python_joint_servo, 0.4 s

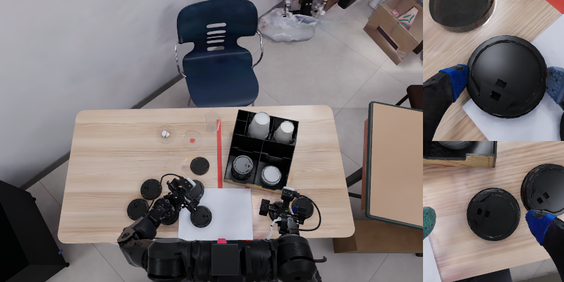R joints -27 24 -2 107 25 -22 -45, 206 -225 82, 48 -11 -87, -22 -98 0, 94. L joints -16 -37 58 62 -33 -14 -2, 289 120 23, 52 -51 -69, -71 -71 0, 75. Camera -20 46 1293, 38 0 -92, -1 -100 0
right.servo_j([-0.469, 0.420, -0.034, 1.862, 0.444, -0.389, -0.792])
right.gripper.move(0.094)
left.servo_j([-0.284, -0.652, 1.021, 1.074, -0.568, -0.244, -0.036])
left.gripper.move(0.075)

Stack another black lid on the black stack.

left.servo_j([-0.277, -0.709, 1.003, 1.258, -0.611, -0.190, 0.084])
left.gripper.move(0.062)
